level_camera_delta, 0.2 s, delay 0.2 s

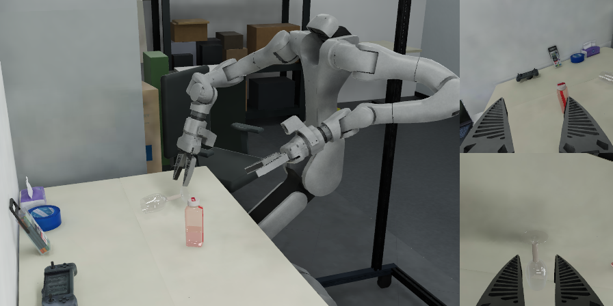R -186 794 1884, -27 94 -20, 55 -2 -84, 67. L 74 623 1542, -87 37 -32, -22 31 93, 118. Camera 898, 0 34 94, 100 0 0

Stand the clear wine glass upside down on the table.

R488494495502495502500
